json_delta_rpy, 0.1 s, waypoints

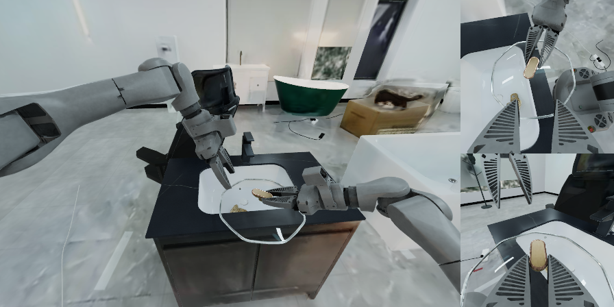R 517 -109 105, 43 77 -46, 87 -50 -2, 35. L 528 29 185, -6 -41 -91, -99 15 0, 70. Base. Camera 48 26 592, 84 0 -54, 0 -100 0

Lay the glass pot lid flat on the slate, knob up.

{"right": {"position": {"x": -10.0, "y": 50.0, "z": 0.0}, "rotation": {"roll": 0.1, "pitch": 0.1, "yaw": 9.3}, "grip": 0.00}, "left": {"position": {"x": -0.5, "y": -0.5, "z": -0.8}, "rotation": {"roll": 0.0, "pitch": 0.1, "yaw": 0.1}, "grip": 0.59}, "base": {"forward": 0.0, "left": 0.1, "turn_left": 0.0}}
